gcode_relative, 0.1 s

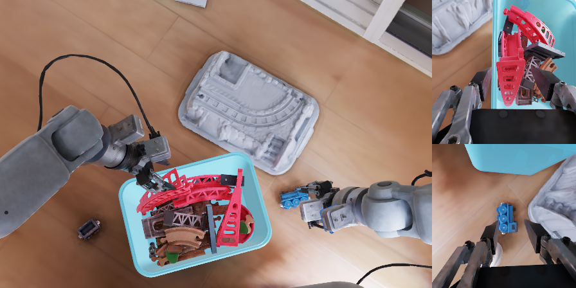R 289 -174 94, 25 36 -90, 94 12 31, 42. L 370 119 178, -16 -49 -86, -96 -14 26, 61. Camera 117 53 1445, 24 -3 -97, -14 -99 0

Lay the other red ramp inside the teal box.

T1 G91 G1 X0.0 Y0.0 Z0.0 A0.0 B0.0 C0.0 S42.4
T2 G91 G1 X-1.1 Y-2.1 Z-3.5 A0.0 B0.3 C-0.5 S61.3
